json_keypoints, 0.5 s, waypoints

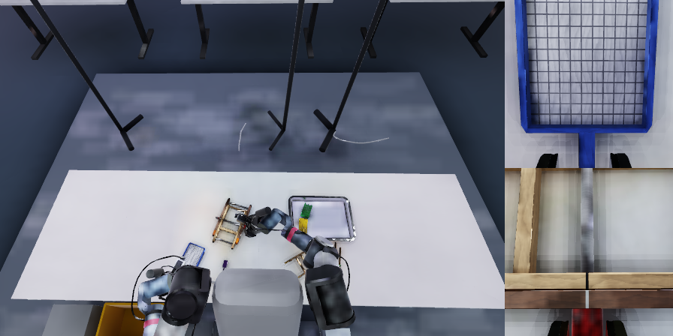R 368 58 20, 15 49 -86, 95 -31 -1, 22. L 93 381 38, 25 -9 -97, -35 -94 -1, 30. Camera -103 4 1400, 53 2 -85, 2 -100 -1
{"right": {"points": [350.2, -0.4, 123.7, 348.6, 64.3, 20.5, 388.3, 51.4, 20.2]}, "left": {"points": [62.9, 391.0, 153.7, 83.8, 357.4, 37.7, 101.2, 404.1, 38.0]}}

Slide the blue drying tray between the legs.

{"right": {"points": [350.3, -0.3, 123.8, 358.9, 60.8, 20.4, 378.0, 54.6, 20.3]}, "left": {"points": [64.6, 389.9, 132.5, 85.6, 356.4, 16.5, 102.7, 402.6, 16.7]}}
